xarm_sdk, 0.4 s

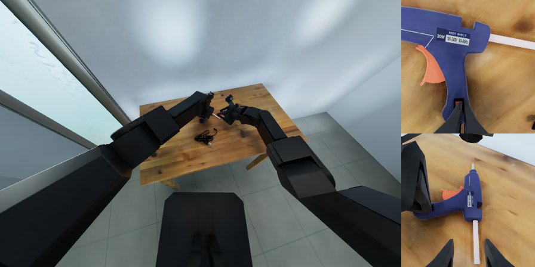R 660 -79 63, 51 68 -52, 80 -60 -1, 29. L 648 10 37, 18 -10 -98, -49 -87 0, 2. Base. Camera 218 25 585, 51 1 -86, 1 -100 0
right.set_servo_cartesian([659.6, -79.4, 63.3, -179.4, -58.9, 52.4])
right.set_gripper_position(247)
left.set_servo_cartesian([648.4, 10.3, 36.5, 179.8, -11.9, -29.3])
left.set_gripper_position(21)
base.move(0.0, 0.0, 0.0)

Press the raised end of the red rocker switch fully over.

right.set_servo_cartesian([659.7, -79.3, 63.4, -179.4, -58.9, 52.4])
right.set_gripper_position(258)
left.set_servo_cartesian([645.9, 12.0, 34.1, 179.9, -11.5, -29.0])
left.set_gripper_position(34)
